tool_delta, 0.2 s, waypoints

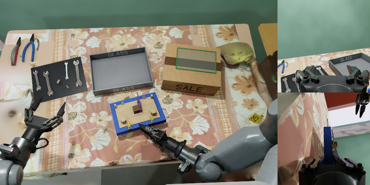R 10 872 228, -82 17 54, -6 -98 21, 24. L -312 715 284, 23 26 94, 97 1 -24, 89. Camera 916, 0 91 41, 100 0 0

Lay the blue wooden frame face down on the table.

R500494501511499496519
